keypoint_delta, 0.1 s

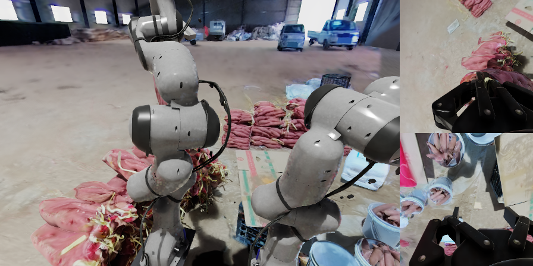R 790 535 699, 17 94 30, -88 1 47, 89. L -129 142 1008, 0 76 65, 57 53 -62, 9. Camera 883, 0 45 89, 100 0 0

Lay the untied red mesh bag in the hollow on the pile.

R500500500 L450504489461496505467505489
